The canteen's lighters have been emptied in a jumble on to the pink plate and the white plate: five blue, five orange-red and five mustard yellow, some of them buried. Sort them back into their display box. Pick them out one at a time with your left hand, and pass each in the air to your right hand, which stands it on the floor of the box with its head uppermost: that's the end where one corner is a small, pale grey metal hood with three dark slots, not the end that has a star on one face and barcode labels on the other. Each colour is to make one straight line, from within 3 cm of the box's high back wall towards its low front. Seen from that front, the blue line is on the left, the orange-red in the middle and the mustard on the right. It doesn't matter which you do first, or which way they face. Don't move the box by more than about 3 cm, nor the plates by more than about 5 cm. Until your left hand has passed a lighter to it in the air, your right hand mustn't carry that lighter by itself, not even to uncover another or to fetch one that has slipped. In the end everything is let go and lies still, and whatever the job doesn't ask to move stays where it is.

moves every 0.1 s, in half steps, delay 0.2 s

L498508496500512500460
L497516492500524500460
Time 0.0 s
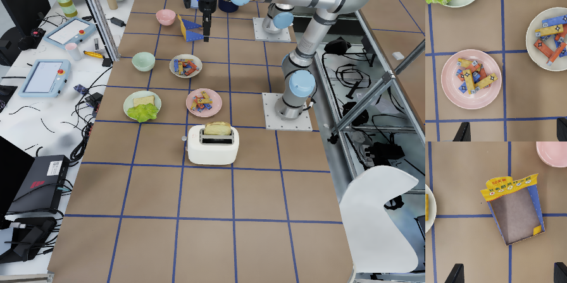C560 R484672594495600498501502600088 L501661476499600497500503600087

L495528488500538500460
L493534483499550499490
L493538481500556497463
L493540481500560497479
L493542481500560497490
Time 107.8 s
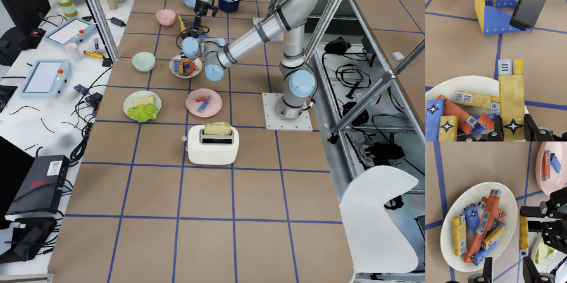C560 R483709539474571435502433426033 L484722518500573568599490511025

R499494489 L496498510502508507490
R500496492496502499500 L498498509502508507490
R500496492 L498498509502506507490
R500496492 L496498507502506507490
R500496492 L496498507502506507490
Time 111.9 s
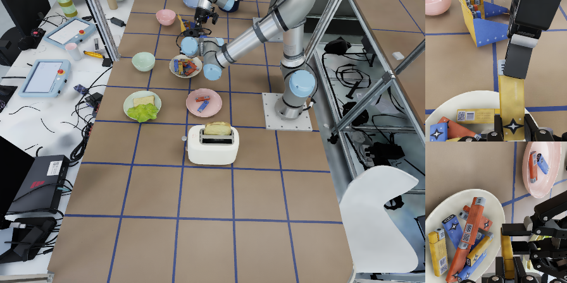C560 R484713530474566429500427432012 L483721521500571571600500500026

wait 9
R499500510 L500500492
R500500518 L499500483
R500500530503500500490 L500500473500498497500
R501500538504500501490 L501500466498494493500
R501500544509498502490 L502502462494486486500
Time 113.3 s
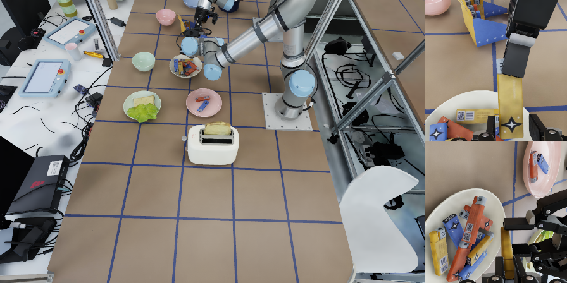C560 R484713532474566430500427431012 L483721520500571571600499500038

R500500548510498504490 L505502459492478479500
R498500550513496504490 L508502459489472474500
R498500550514496505490 L511504458487468470500
R498502550516496503490 L513504458486464468500
R498502550516496503490 L515504460486464468500
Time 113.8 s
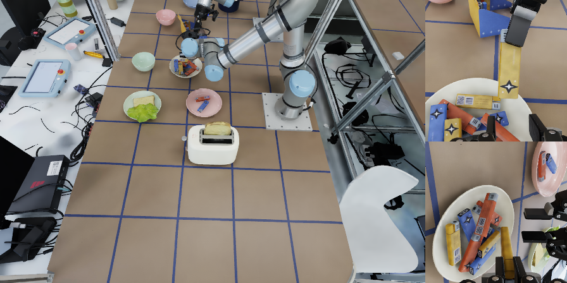C560 R483713539474569433503431428012 L484721514500574567599489511038

R498502550516496503490 L515504460484462470500
R498500550516496503490 L515504460484462470500
R498500550516496503490 L515504460484462470500
R498500550516496503490 L516504458484460470500
R498500550516496503490 L516504458484460470500
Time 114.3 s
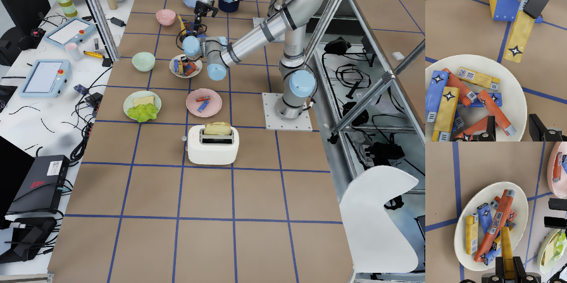C560 R483713545474573437506436423012 L486722509500578562593477529038

R498500550514496505490 L516504458486460471500
R498500550514494505490 L516504458486460471500
R498500550516494506490 L515504460484460472500
R498500550516494503490 L515504460486460474500
R498500550516496503490 L515504460486458474500
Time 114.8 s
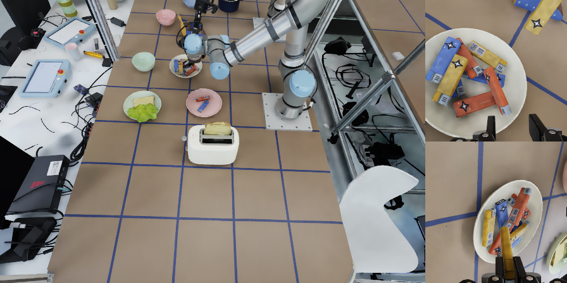C560 R482713553473578443510443418012 L488722502500583555579466551038

R498500550516496503490 L518504459485458475500
R497498551516496503490 L518504459485458475500
R497498551516494503490 L518504459485458475500
R497498551516494503490 L516502458485456475500
R495498550516494503490 L515502460486456477500
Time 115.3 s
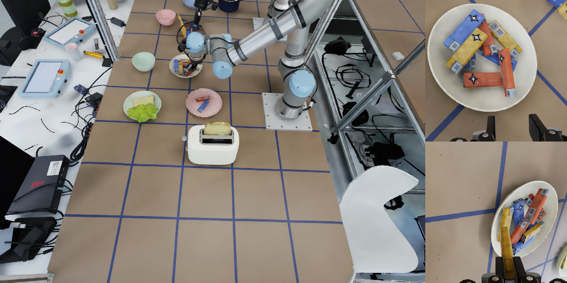C560 R482713560473581448512450415012 L490723497500587549563462568038

R495498550516494503490 L515502460485456478500
R497498548516494503490 L515504460485456478500
R497498548517494502490 L516504458485456478500
R498498550517494502490 L516504458486456479500
R497498551517494502490 L516504458485454481500
